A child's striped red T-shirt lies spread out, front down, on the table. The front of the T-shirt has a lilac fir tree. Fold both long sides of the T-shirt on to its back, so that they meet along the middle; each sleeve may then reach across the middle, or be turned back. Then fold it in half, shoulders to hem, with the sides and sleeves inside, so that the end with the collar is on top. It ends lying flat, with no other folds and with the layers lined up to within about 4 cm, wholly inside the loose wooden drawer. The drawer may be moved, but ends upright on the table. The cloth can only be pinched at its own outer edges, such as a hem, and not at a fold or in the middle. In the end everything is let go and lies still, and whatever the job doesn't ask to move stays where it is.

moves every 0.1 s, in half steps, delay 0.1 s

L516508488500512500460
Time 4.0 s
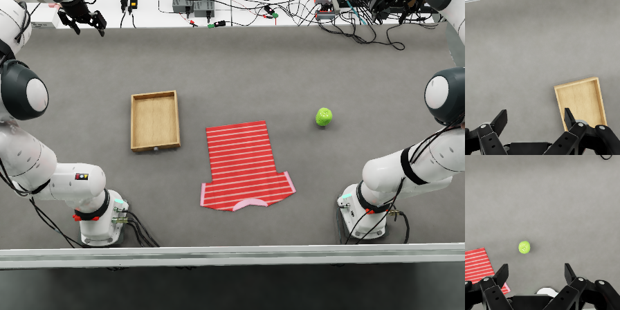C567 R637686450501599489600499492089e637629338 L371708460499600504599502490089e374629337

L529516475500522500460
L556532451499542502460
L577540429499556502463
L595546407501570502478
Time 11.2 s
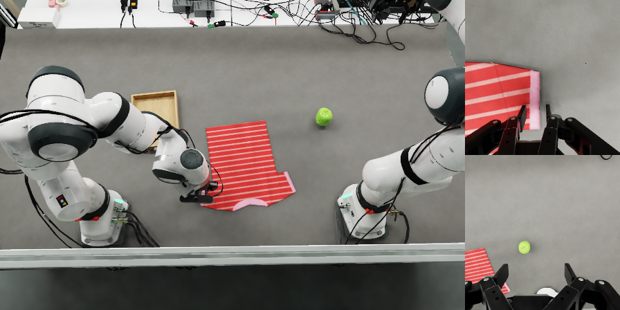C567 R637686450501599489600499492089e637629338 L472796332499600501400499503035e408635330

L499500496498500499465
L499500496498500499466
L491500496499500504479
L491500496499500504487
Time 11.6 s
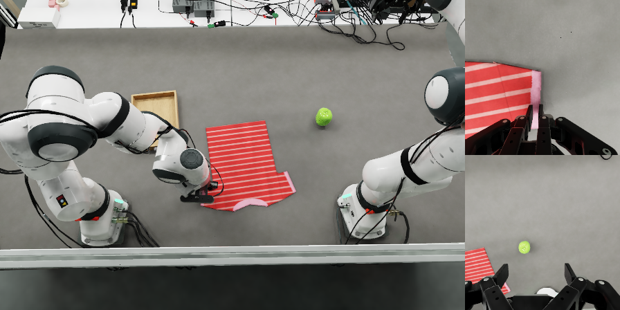C567 R637686450501599489600499492089e637629338 L472796332500600501400500503012e408635330

L491498496499500502489
L486478496498500506489
L485456496497500510489
L485420496496500515490
L487384501499502518490
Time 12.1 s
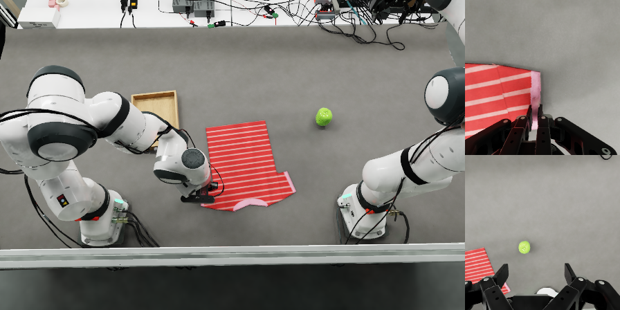C567 R637686450501599489600499492089e637629338 L472795330497600498400497502012e406634328

L503352513501502521490
L514334516503504521490
L535334516501504521490
L553344512498502522490
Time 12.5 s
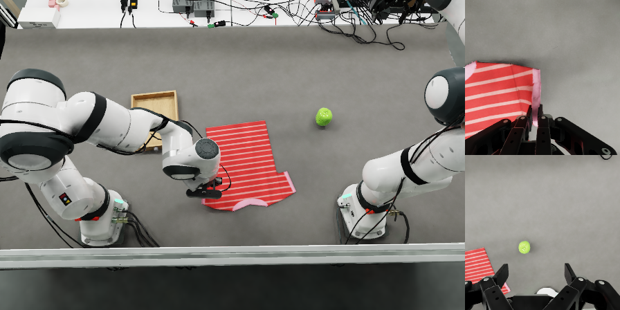C567 R637686450501599489600499492089e637629338 L476776333486599499401486502012e400630323

L578374508494502521490
L597402507490502522490
L618438508489502524490
L632466510489500526490
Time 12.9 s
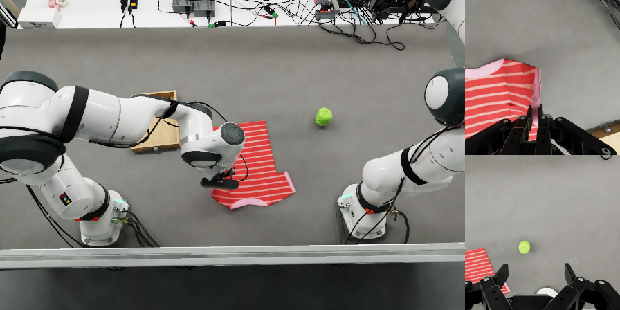C567 R637686450501599489600499492089e637629338 L487759335478598499402478503012e400631323

L645498507489498526490
L650516505488498528490
L647534506490500528490
L645544507491500527490
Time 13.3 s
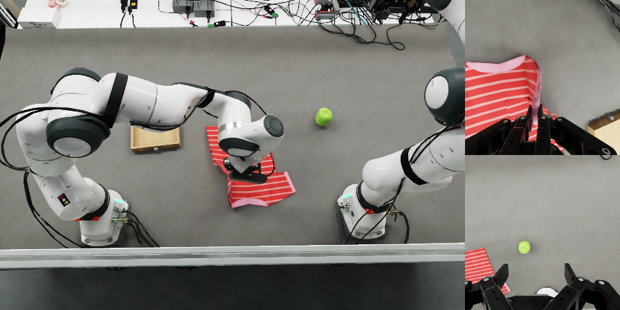C567 R637686450501599489600499492089e637629338 L509759339466594496406466504012e421646335

L619560505492500521490
L593570502494498513490
L558566499494498507490
L532552496495500503490
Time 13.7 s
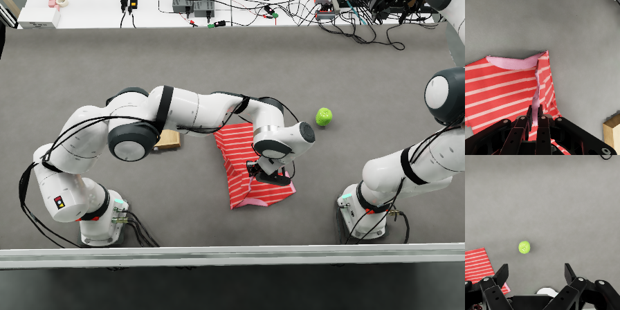C567 R637686450501599489600499492089e637629338 L524775340459591495409459504012e439666340

L515528498
L509510496
L509488496
L510476494
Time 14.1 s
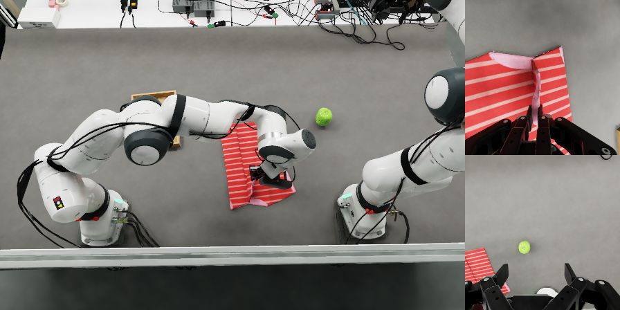C567 R637686450501599489600499492089e637629338 L525784341457590494410457504012e444674341

L510468494
L508468494
L508468494
L508468494
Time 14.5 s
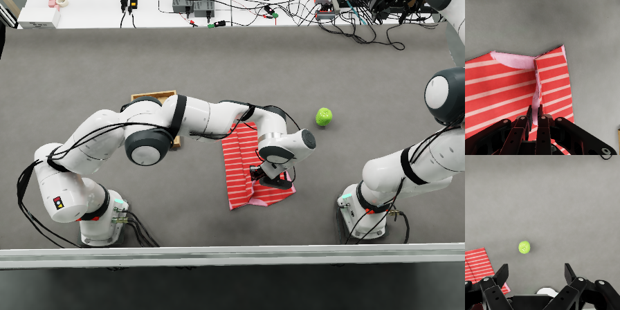C567 R637686450501599489600499492089e637629338 L525784341457590494410457504012e444674340

L504470493
L500474494
L493480494
L491486496
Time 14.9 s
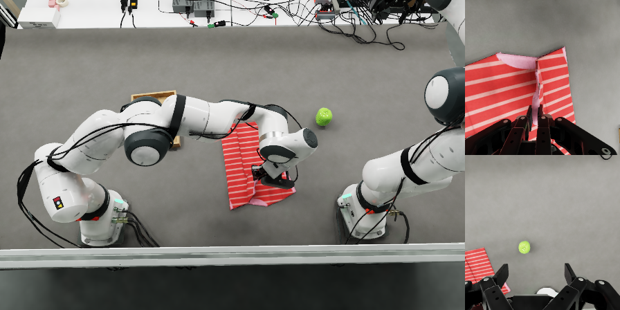C567 R637686450501599489600499492089e637629338 L527781340459591494409459504012e444674340

L490492497
L492498498
L492502498
L494502498
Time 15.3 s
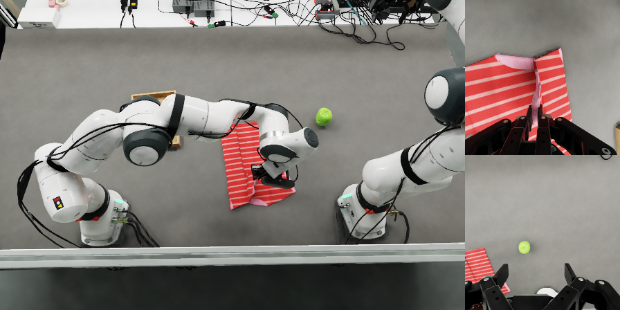C567 R637686450501599489600499492089e637629338 L526780340458591495409458504012e443673340

L494502498
L497502497
hold
hold
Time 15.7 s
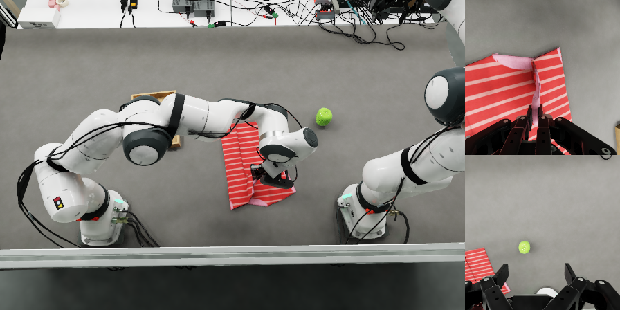C567 R637686450501599489600499492089e637629338 L526780340458590494409458505012e443673340

L501500496
hold
hold
hold
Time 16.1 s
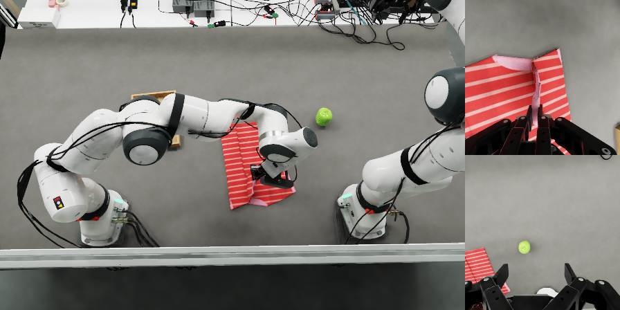C567 R637686450501599489600499492089e637629338 L526780340458590493409458505012e443673340

hold
L502500501500500500524
L502502501500500500524
L502502501500500500524
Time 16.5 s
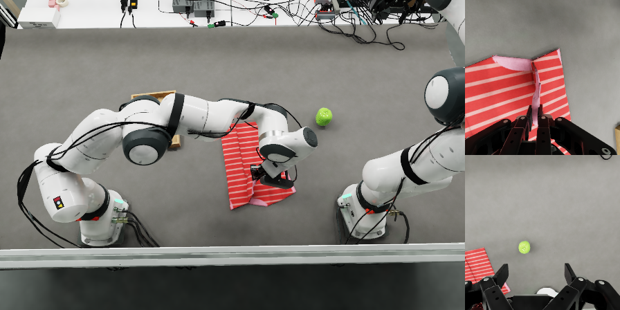C567 R637686450501599489600499492089e637629338 L526780340458590493409458505021e443673340

L502502501500500500513
hold
hold
hold
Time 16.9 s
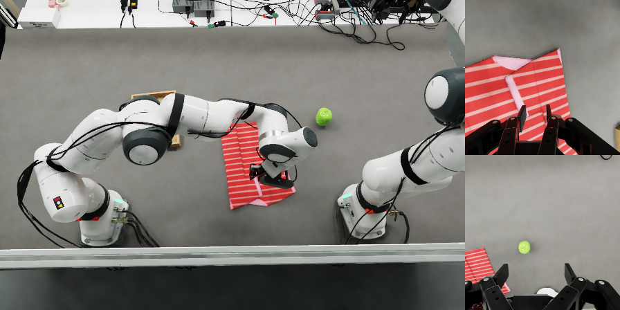C567 R637686450501599489600499492089e637629338 L526780340458590493409458505035e443673340

hold
hold
hold
hold
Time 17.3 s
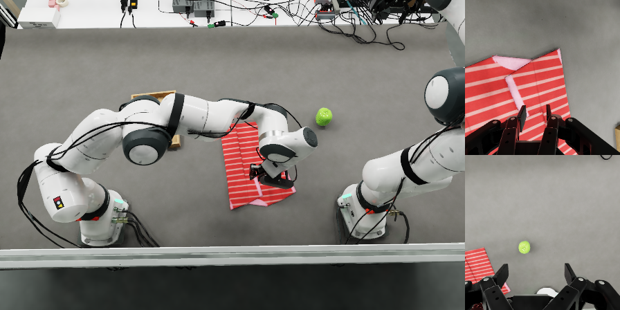C567 R637686450501599489600499492089e637629338 L526780340458590493409458505035e443673340

hold
L515480504501498498500
L527460507
L563440519507490489500
L592428527511482480500
L623452537515468467500
L639484545520456456500
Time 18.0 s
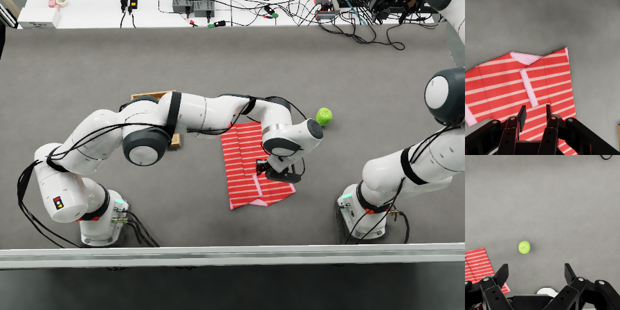C567 R637686450501599489600499492089e637629338 L537771344468595494405468498035e443673340

L639518547519450453500
L625538545514452454500
L598540536510460463500
L576538526508468471500
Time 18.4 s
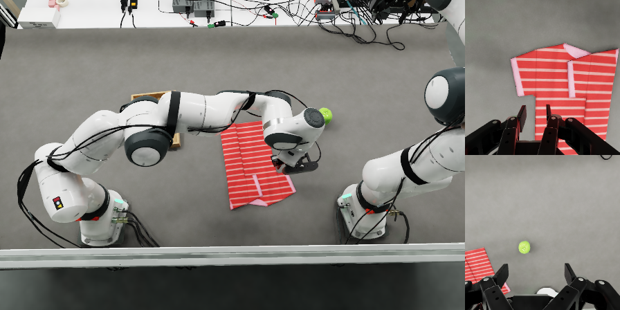C567 R637686450501599489600499492089e637629338 L557772351495600497403494476035e444675340

L542526515506478485500
L521516508504486493500
L508508502504490499500
L504504501504492499500
